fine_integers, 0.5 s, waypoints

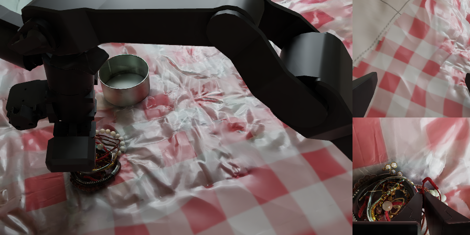R 461 -55 42, 16 10 -98, 83 -55 8, 1. L 353 309 293, 78 1 -63, 1 -100 0, 86. Camera 125 16 465, 48 -41 -78, -64 -76 0
46135,-5487,4238,-27396,-14901,-2985,138,35282,30934,29337,-28272,-99,-13504,8600

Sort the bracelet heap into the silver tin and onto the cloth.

46151,-5408,6228,-27363,-14904,-3169,0,35282,30934,29342,-28270,-98,-13506,8600
